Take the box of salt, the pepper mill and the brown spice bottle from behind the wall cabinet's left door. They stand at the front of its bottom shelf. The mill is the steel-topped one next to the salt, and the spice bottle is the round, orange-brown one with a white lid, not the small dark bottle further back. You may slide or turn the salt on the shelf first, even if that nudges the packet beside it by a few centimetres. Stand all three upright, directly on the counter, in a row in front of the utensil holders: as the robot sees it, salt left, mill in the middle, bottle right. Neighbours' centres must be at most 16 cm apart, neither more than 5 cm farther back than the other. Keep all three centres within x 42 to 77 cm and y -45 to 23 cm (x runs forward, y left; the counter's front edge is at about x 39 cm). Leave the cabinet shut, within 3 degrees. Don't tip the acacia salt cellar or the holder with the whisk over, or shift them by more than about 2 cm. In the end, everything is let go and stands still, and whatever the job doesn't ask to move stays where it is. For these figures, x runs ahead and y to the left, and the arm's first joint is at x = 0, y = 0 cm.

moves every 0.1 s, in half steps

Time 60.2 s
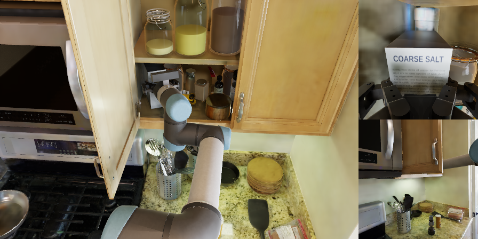C537 R479638499469518593595500532061

R501502506497500500460
R501492506498500499460
R505492494
R507492480
R511494468
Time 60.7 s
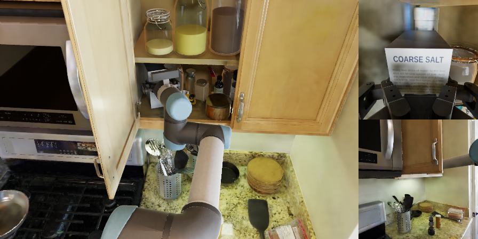C537 R479637499469519593595500532061

R514494458
R516492452
R515492459
R517490458
R517488458
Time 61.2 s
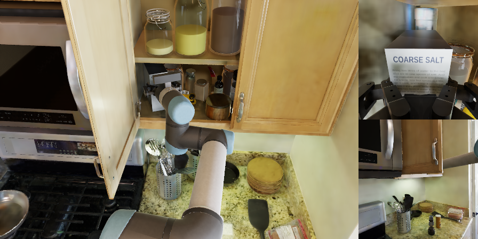C537 R481638493469520593595500532061

R517484453
R517482450
R516482452
R517482450
R517482450
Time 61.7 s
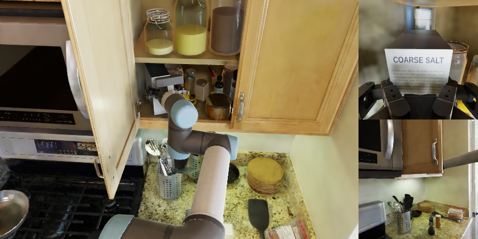C537 R483637487469521593595501532061

R517482448
R518482446
R516482445
R516482445
R516482445
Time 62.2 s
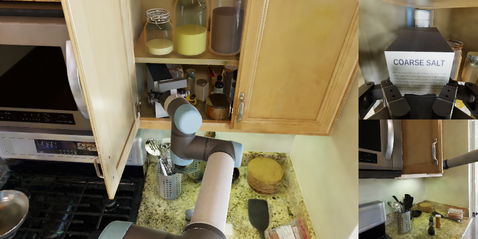C537 R486637481469520593595501532062

R516484445
R516486445
R516488445
R515488444
R515488444
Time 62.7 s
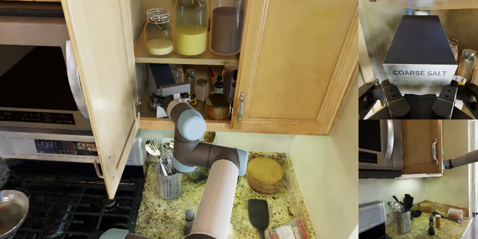C537 R488637474469520593595501532062

R515486444
R515486444
R513486445
R515488446
R515488446
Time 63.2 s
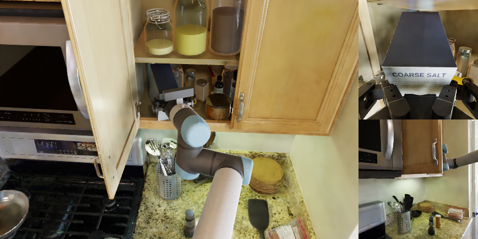C537 R490637466469520593595501532061

R516488445
R516488445
R516488445
R517490448
R525464419
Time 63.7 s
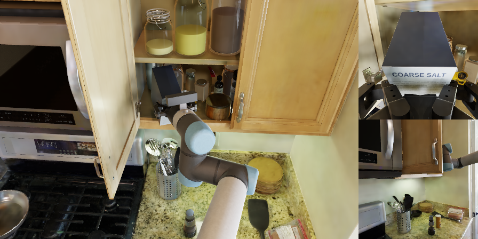C537 R493636459469520593595501532061

R534438391
R543414365
R535424386
R536416377
R525436409
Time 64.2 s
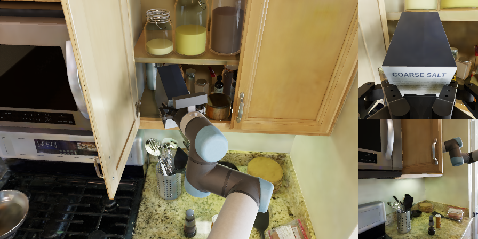C537 R498627443469520593595501532061

R517452433
R509468457
R503480475
R499486484
R497490490
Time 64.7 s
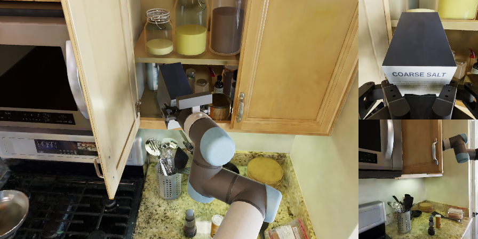C537 R500623437469520593595500532061

R498494496
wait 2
R500502503
R500502503
R495514496497502500490
R479544477489508502490
R458590446480514500490
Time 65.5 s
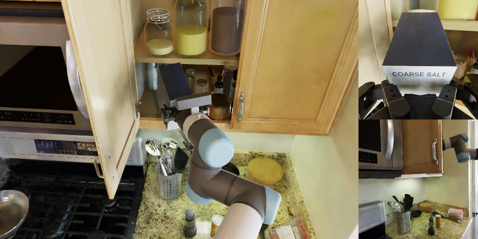C537 R499624436470520593595500531061

R436644408468520499490
R422696370458524496490
R436668388464520495490
R437694366459520492490
R443704355458520489490
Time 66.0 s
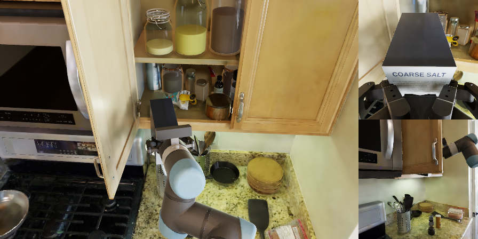C537 R490648420481537591598503520061

R457664383467516491490
R463662383468514489490
R473630405476510492490
R481592431482508494490
R488560456488504496490
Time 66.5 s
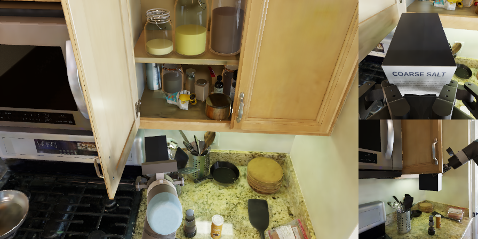C537 R485670404489551585599501513061

R493532475494502498490
R495516486
R498508493
R497504498
hold
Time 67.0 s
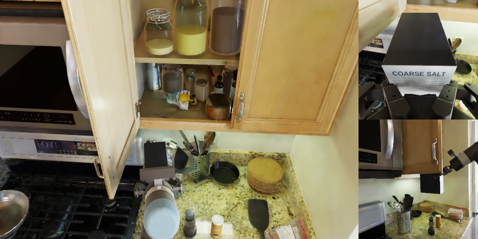C537 R484673402490553584599500512061

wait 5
R502504504
R506514515
R509528532
R515550551500502500490
R519574569
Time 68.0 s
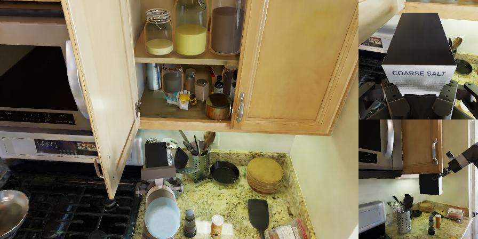C537 R485676405490553584599500512061

R520598584
R520622594500504500490
R519646599
R514666598501506498490
R509684592501506498490
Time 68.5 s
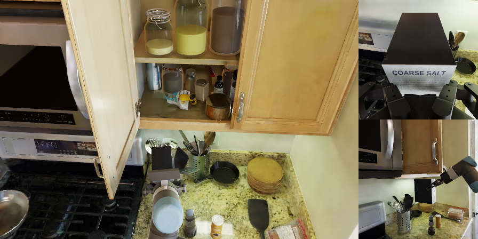C537 R488694419491553584599500510061

R503698580501506498490
R497708565500506500490
R490712547500506500490
R484712528502506501490
R479706512502506501490
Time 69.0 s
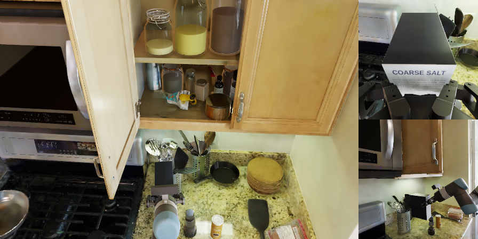C537 R487725429494553584600500507061

R476696495
R474682481503506500490
R474664471
R476642465
R480620463
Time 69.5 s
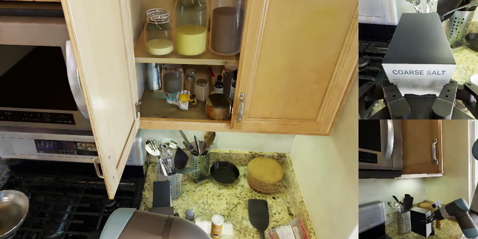C537 R484752427496552585600500505061

R483594465
R487568473
R492542481
R494524488
R498512493
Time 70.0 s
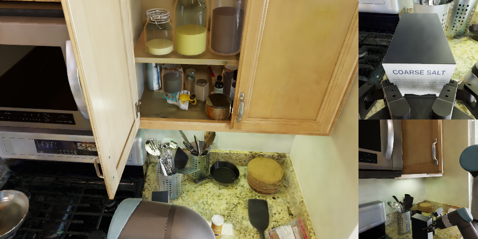C537 R482761423496552585600500504061

R498506496
hold
hold
hold
hold
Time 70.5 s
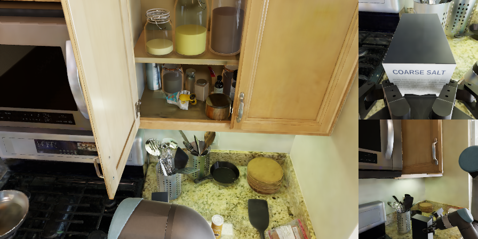C537 R482762423497552585600500504061

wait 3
R502510501502502501490
R502522501
R502526501
R502524501
R500520500
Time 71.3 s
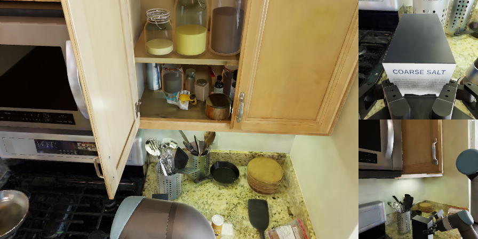C537 R482765423497552586600500503061

R499514502503500500524
R500510503503500500524
R500506503503500500524
R500502503501500498524
R501474461500500500518
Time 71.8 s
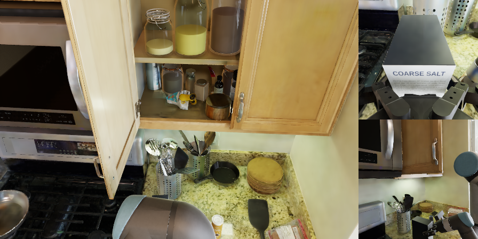C537 R482766422497551586600500503084

R504448418
R498406416
R493372425
R477352441501506498491
R461344451503512500491
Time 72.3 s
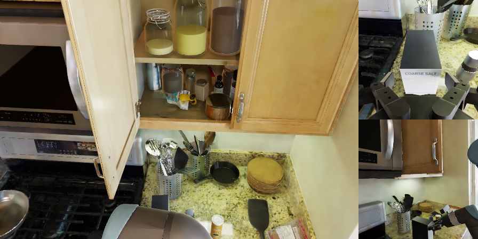C537 R481751413498550586600500503085

R441346451507520498476
R425350450508528499477
R413356446511532498470
R406358442512536497471
R401358442514538498470
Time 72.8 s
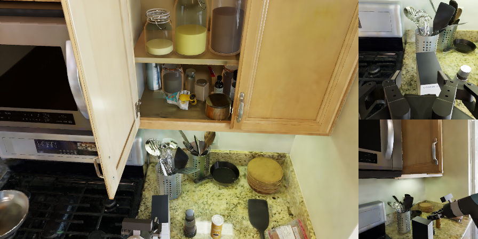C537 R470729406510546588599499489054

R425392454511530498471
R423390453511530498485
R421388452511530498472
R413378450512532497485
R412364447512534497474
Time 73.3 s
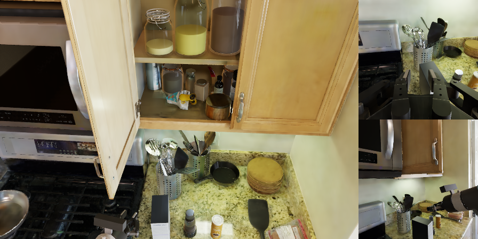C537 R457712399526540588596500472025

R413354446512534497475
R425342447511530496482
R445376459508520496484
R456370462507518498494
R469362465504512498494
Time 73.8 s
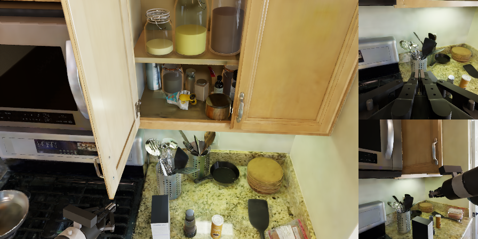C537 R447691392538535586591500459001

R478348466501510498500
R483334465501508498500
R489324464498508499500
R495364474
R497404480
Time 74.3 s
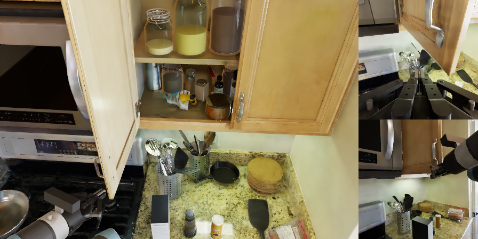C537 R444668387542534584589500455001

R500444487
R500472493
R501488496
R501494498
hold
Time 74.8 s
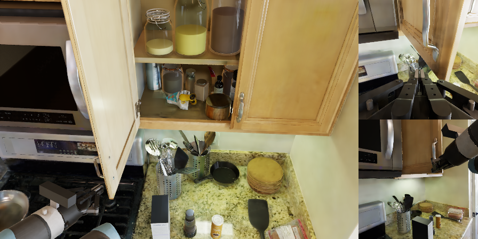C537 R444663386543535583589500454001

hold
hold
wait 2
R513500500
R524498498
R536498499
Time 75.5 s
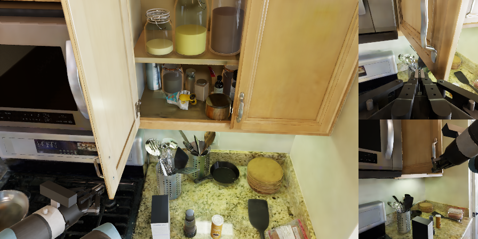C537 R445663386543535583589500454001

R544496498
R548496499
R550496497
R551496498
R547498497
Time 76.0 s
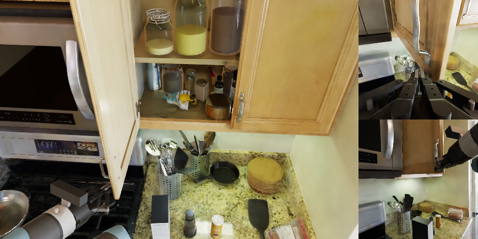C537 R452662386543535583589500454001

R546498502
R546500505
R547500507
R548500509500498500499
R550500510
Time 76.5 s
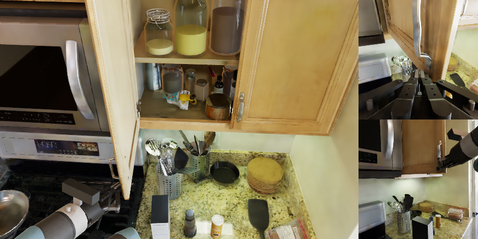C537 R459661386543535583589500454001

R550500510
R549500511
R544500511
R544500515500498500499
R542502517
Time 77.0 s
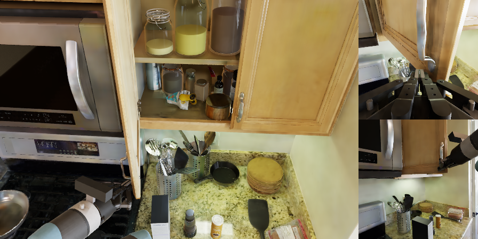C537 R466660388542535584589500455001

R543502522500496500499
R542504524
R544504525
R544504525500496500499
R544502525
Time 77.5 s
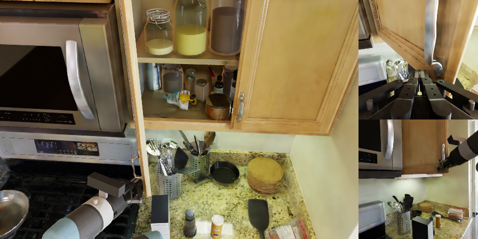C537 R472661391541535585590500457001

R539502524
R537502527500496500499
R536504529
R535504533500494500499
R535504536
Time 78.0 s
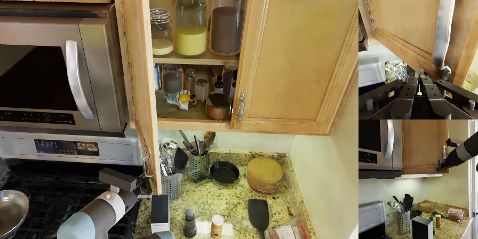C537 R477660395539535585591500459001

R535504536
R534504538500494500499
R534504538
R531504535
R530504537500494500499
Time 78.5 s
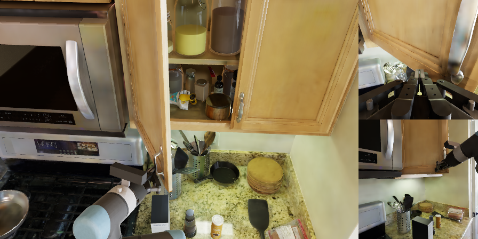C537 R482661401537534586592500461001

R529504539
R529502541500494500499
R529502544500494500499
R529502544500494500499
R529502544500494500499
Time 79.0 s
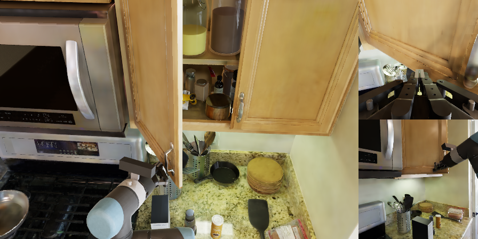C537 R486661406534534588593500464001

R529502544500494500499
R527502540
R527502540500494500499
R526502542500494500499
R528502543500494500499
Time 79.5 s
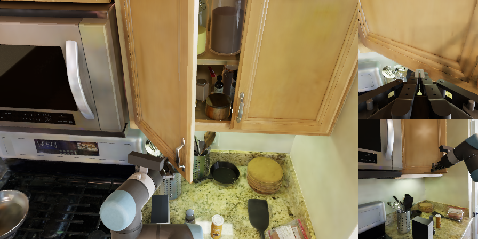C537 R490661412531534588594500467001

R528502543500494500499
R529502544500494500499
R529502544500494500499
R528502546500494500499
R526500542
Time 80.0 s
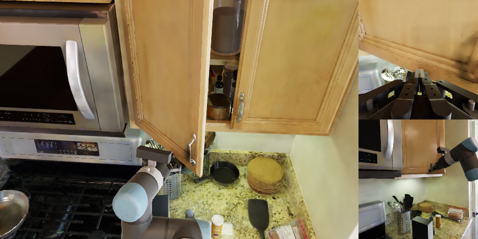C537 R494661419528534589595500470001

R526500542500494500499
R526502542500494500499
R526502542500494500499
R527502545500492500499
R527502545500492500499
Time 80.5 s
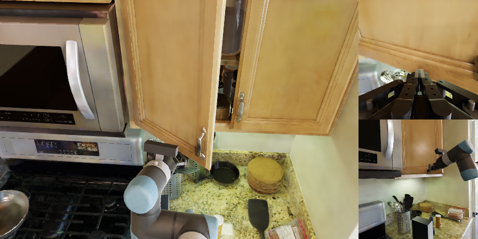C537 R498661425526534590596500473001

R528502546500492500499
R528502546500494500499
R526502542500494500499
R526502542501494498499
R526502542501494498499
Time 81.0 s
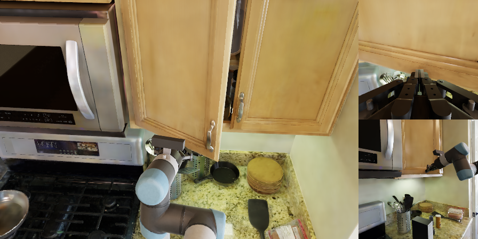C537 R502661431522534591597500476001

R525502543500492500499
R527502545500492500499
R525502546500492500499
R525502546500492500499
R525502546500492500499
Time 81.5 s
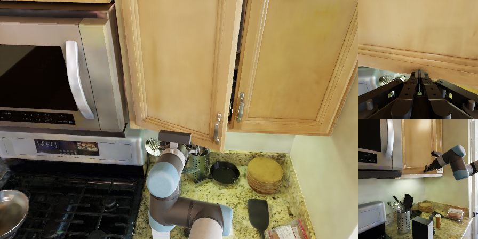C537 R505661437519534592598500480001

R525504543500492500499
R525504543500492500499
R525504543500490500499
R524502545500490500499
R524502545500490500499
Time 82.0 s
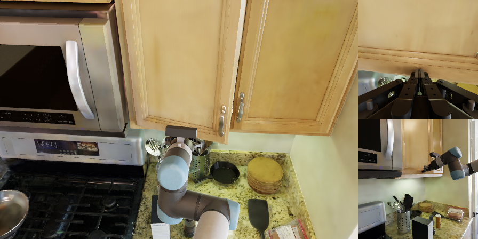C537 R508661443514534593599500485001

R525502546498490499499
R524504548498490499499
R524504548498490499499
R522504544500490500499
R518506536500494500499
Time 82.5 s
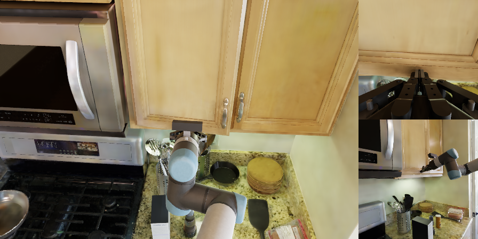C537 R512660450510534593599500490001

R514506528
R509506522
R507504518
R504504511
R504504508
